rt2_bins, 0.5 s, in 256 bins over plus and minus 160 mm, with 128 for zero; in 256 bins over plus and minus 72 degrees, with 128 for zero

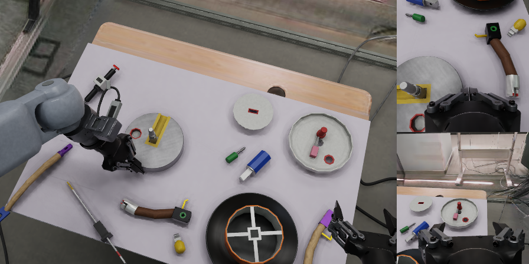R 417 -205 211, 80 14 -58, 15 -99 -3, 90. L 399 255 23, -3 -47 -88, -100 7 0, 3. Camera 156 30 983, 37 12 -92, 32 -95 0

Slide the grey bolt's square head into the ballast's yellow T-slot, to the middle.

0 128 128 128 128 128 128 0 144 127 128 128 128 128 250
